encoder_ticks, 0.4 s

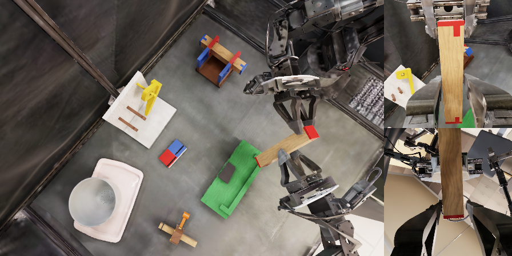R joints -44 -21 54 83 90 26, -25 -184 261, -75 65 -11, -53 -68 -51, 32. L joints -24 45 -31 83 82 -71, -38 -135 215, 85 -51 -15, -51 -68 -53, 28. Camera 97 35 766, 12 -14 -98, -77 -64 0
1545,1813,2665,2995,3067,2342,32,1773,2565,1691,2996,2980,1241,28

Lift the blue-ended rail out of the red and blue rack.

1404,1818,2629,2886,3167,2338,38,1774,2541,1722,2963,2964,1251,0
